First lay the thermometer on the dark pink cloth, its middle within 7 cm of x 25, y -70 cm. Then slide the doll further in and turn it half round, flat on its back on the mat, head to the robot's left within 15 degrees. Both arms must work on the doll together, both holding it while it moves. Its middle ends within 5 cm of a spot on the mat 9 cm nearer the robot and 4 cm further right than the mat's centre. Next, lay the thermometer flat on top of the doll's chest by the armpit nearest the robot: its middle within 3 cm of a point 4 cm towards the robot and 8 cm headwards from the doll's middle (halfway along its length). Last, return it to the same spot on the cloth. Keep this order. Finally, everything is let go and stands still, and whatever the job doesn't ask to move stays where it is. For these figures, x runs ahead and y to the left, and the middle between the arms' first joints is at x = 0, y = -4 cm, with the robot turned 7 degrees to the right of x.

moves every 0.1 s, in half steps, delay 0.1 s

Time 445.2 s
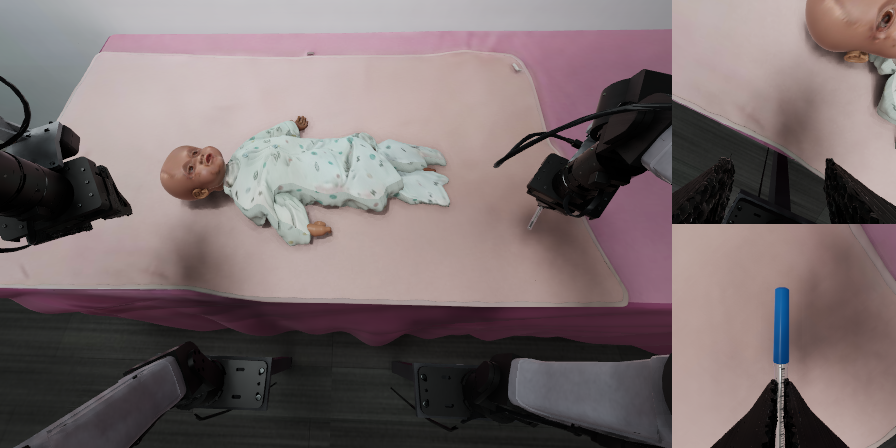C566 R598617312521596517575495434006 L416587294489597523590500543056

R667488540523512492495
R672486543524510491495
R676490541523508490495
R676494539521504488495
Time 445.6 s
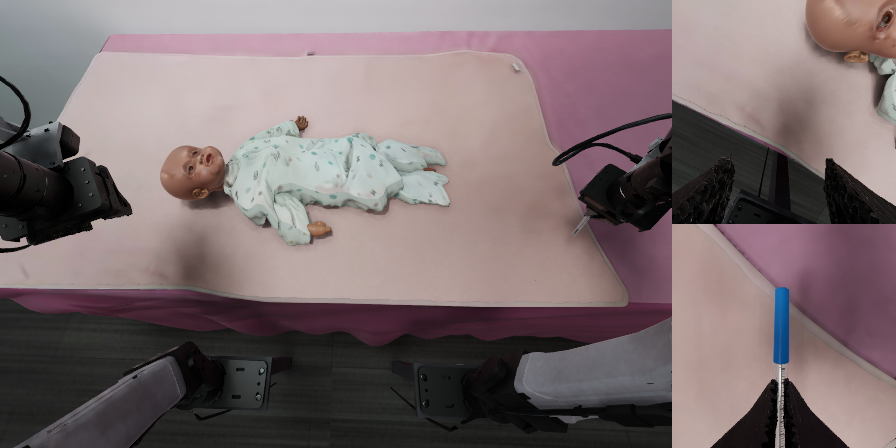C566 R624621311523596515564496424006 L416587294489597523590500543056

R677496534518502489495
R678498533518500489495
R639508534517496488495
R599522531516492489495
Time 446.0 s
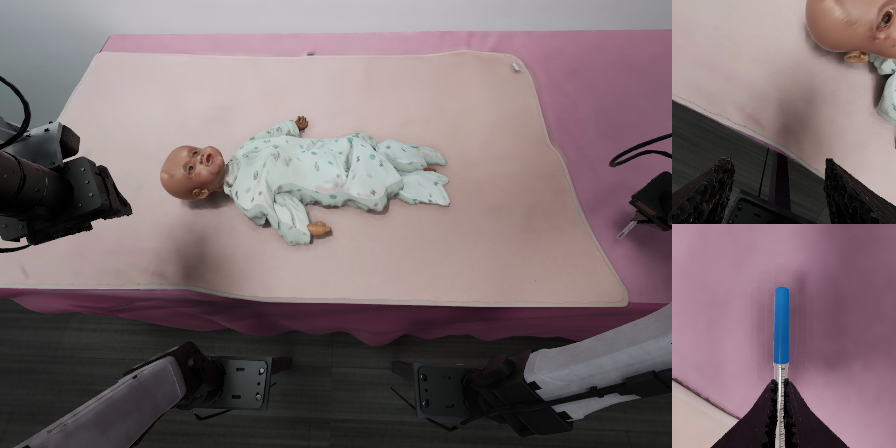C566 R650627310526595515557497418006 L416587294489597523590500543056

R551524533514490491495
R535516543516488489495
R531504545517488488495
R526506539516490489495
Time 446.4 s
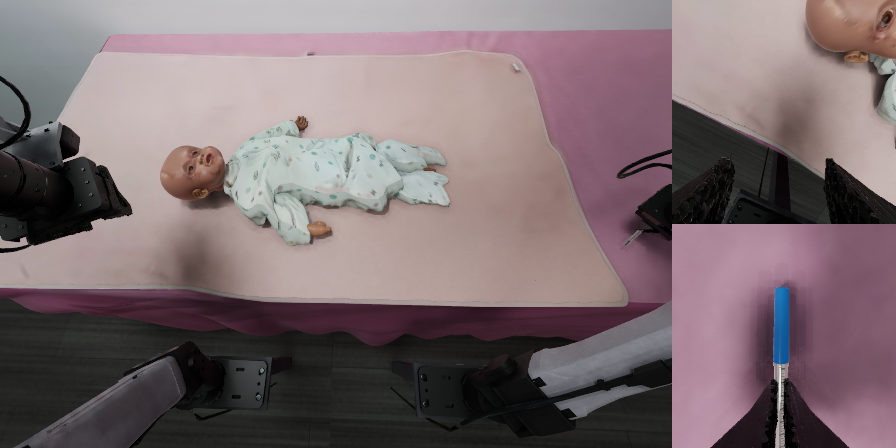C566 R654633309526595516557498418006 L416587294489597523590500543056

R519506534512490491495
R517502530510490493495
R517494530510490493495
R515492531510490493495
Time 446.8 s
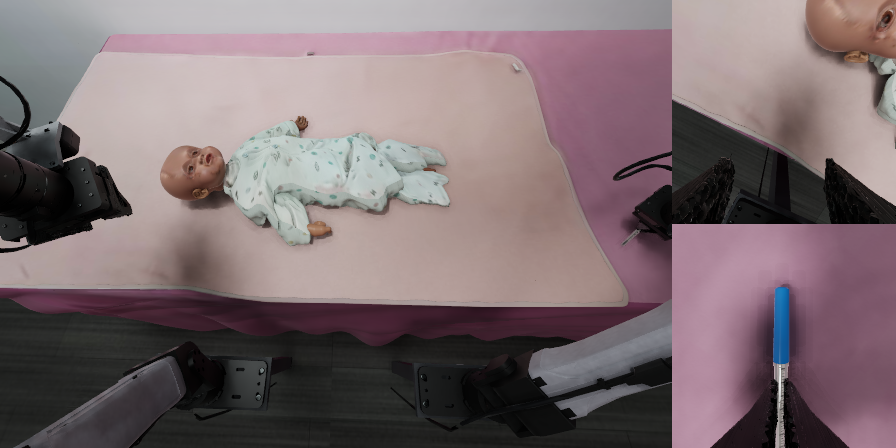C566 R655635310527595517558498418006 L416587294489597523590500543056

R516492529510490493495
R516492529510492493495
R512492527509492494495
R510492523508494496495
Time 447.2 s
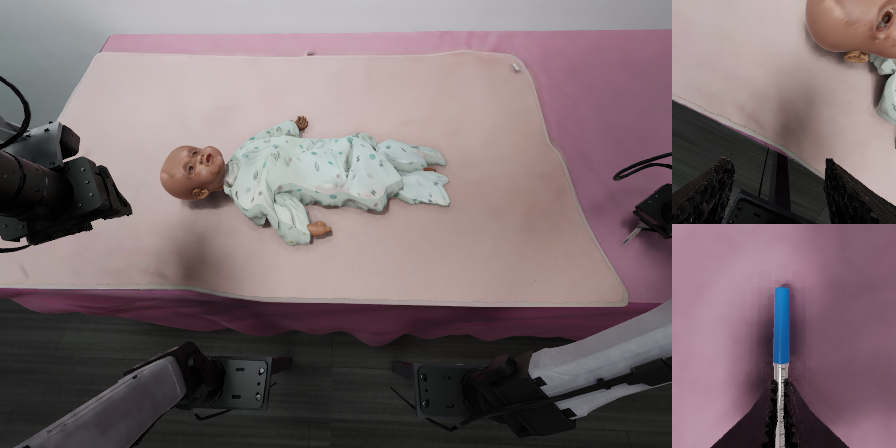C566 R656635311528594519559498420006 L416587294489597523590500543056

R508494519507496498495
R508494513505498496495
R507494510
R505496506
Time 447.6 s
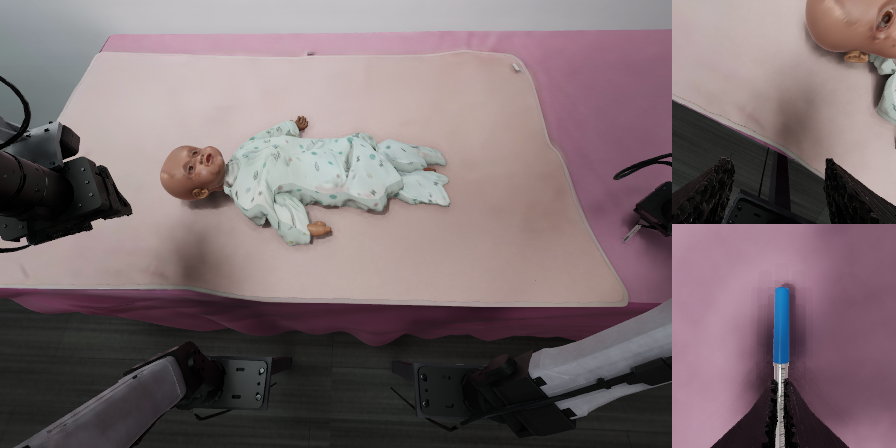C566 R657634313529593522561500421006 L416587294489597523590500543056

R502496504
hold
hold
hold
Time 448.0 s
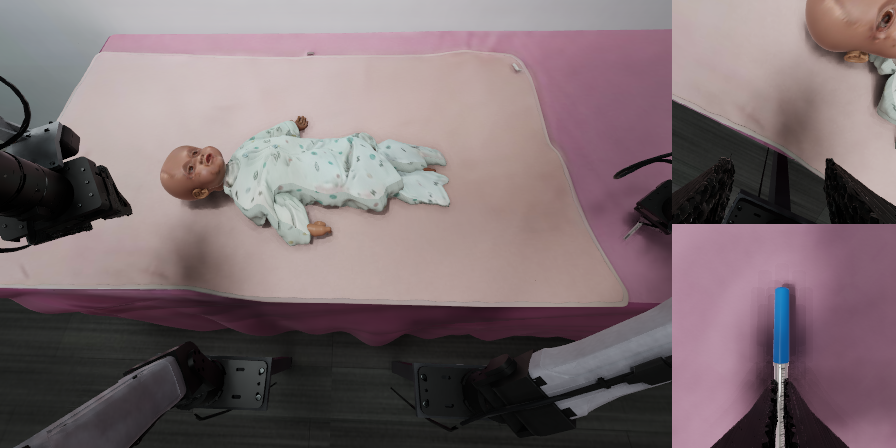C566 R657634314529593523561500421006 L416587294489597523590500543056

R498498496
R498498496
R498498496
R498498496
R498498496
R498498496
R498498496
R498498496
hold
R500498497499500502529
R498500496499500502529
R500498497499500502521
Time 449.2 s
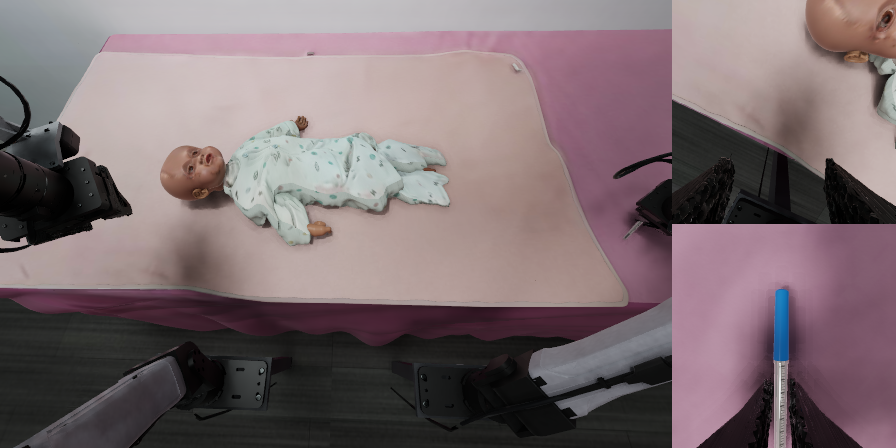C566 R657634314529593523561500421033 L416587294489597523590500543056

hold
hold
hold
R498478496499500502513
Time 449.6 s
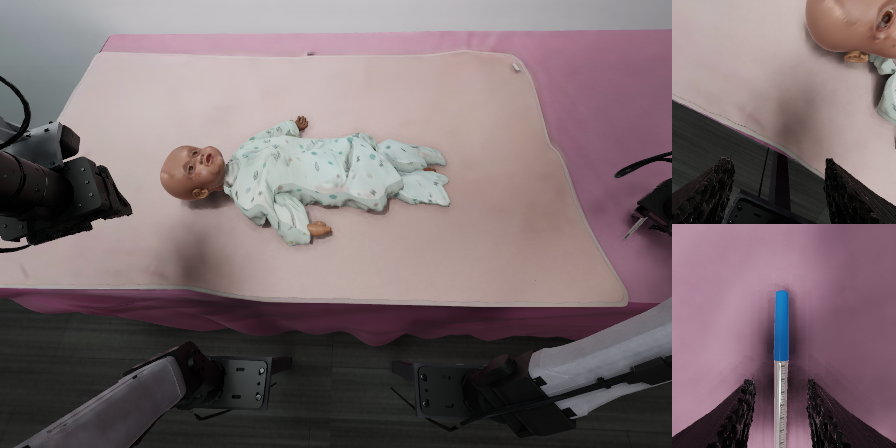C566 R657634314529593523561500421034 L416587294489597523590500543056

R500454497500500500513
R501412498500502500529
R500378497501502498523
R496374495501502498523
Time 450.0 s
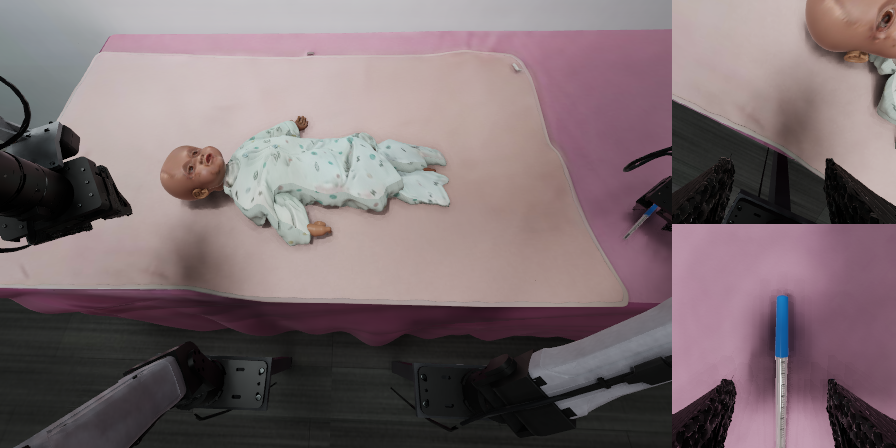C566 R658626315528593522561500421069 L416587294489597523590500543056

R490384490501500498512
R486422485499500502506
R486452485
R488472486
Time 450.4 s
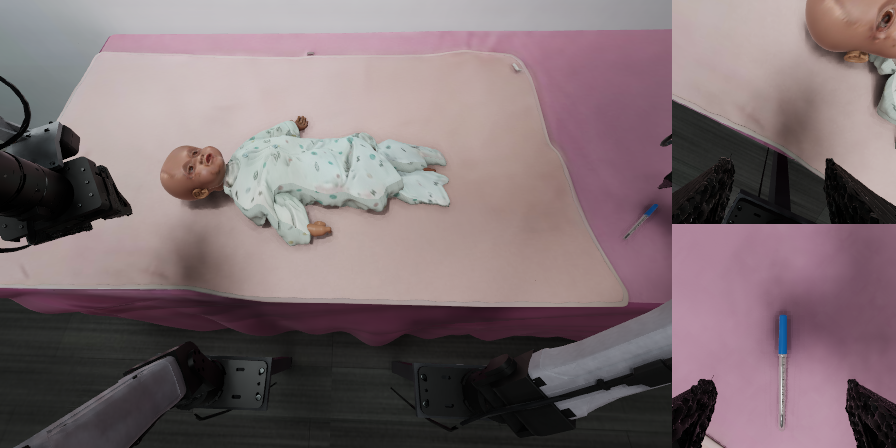C566 R658615315528593522561500421080 L416587294489597523590500543056

R491476488
R498474493
R499472494504502495500
R502472497504502495500
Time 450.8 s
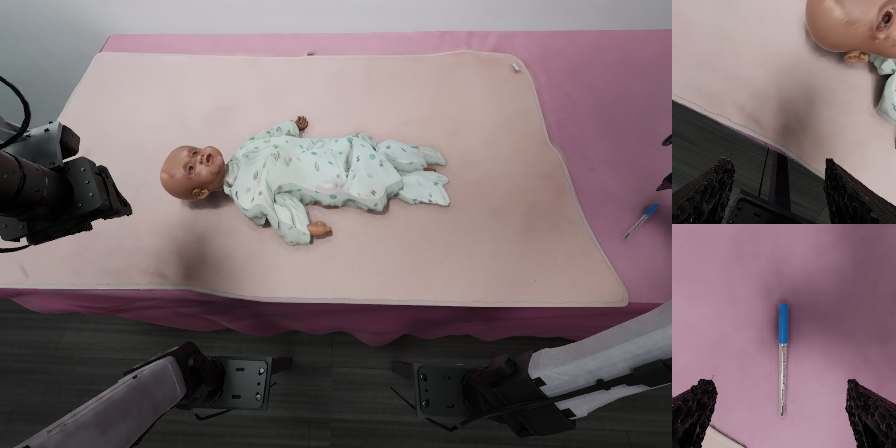C566 R657615314526594521561500421080 L416587294489597523590500543056

R502474497504502495500
R501486498
hold
R500506500
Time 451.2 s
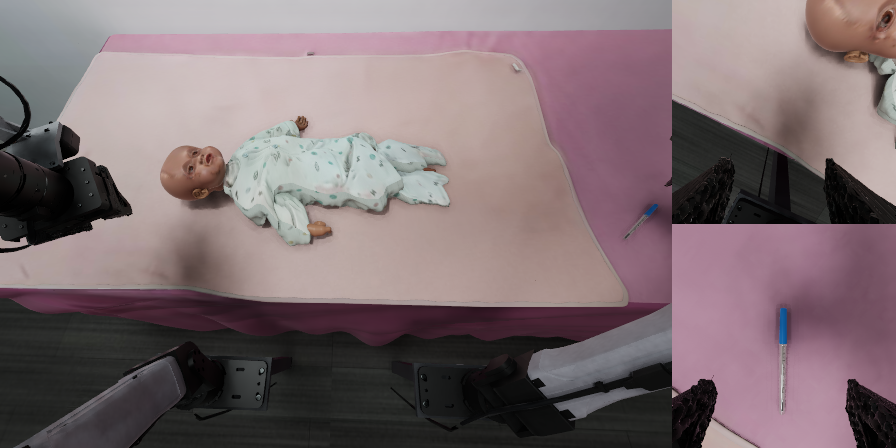C566 R657611314529593523561500421080 L416587294489597523590500543056

R501506498
R500506500
R500506500
R500506500
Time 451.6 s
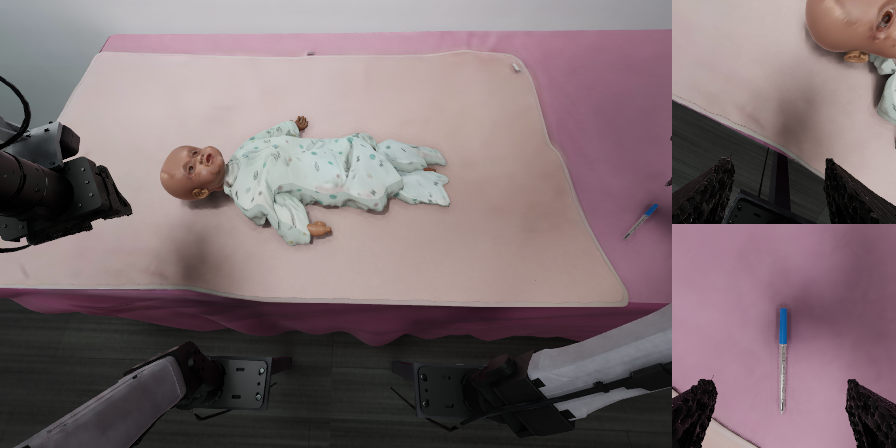C566 R657611314529593523561500421080 L416587294489597523590500543056

R500506500
R500506500
R500506500
R500506500
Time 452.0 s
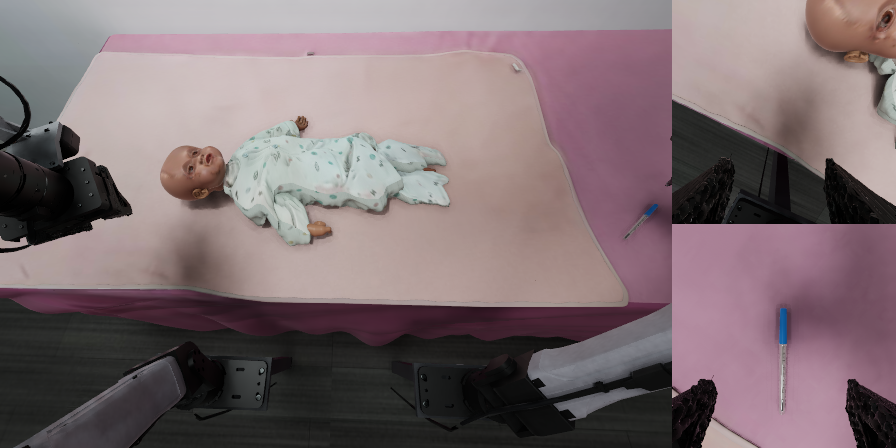C566 R657611314529593523561500421080 L416587294489597523590500543056

R500506500
R500506500
R500504500
R500504500
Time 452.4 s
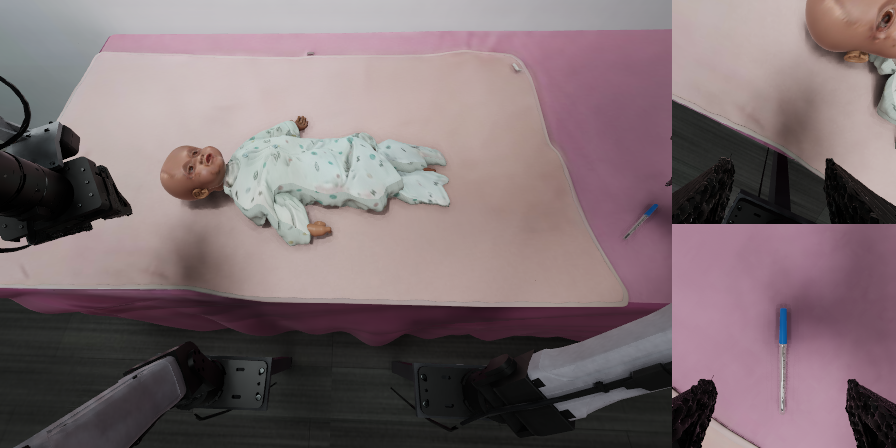C566 R657611314529593523561501421080 L416587294489597523590500543056

R500504500
R500504500
R500504500
R500504500
R500504500
R500504500
R500504500
R500504500
R500504500
hold
R500504500
R500504500
done
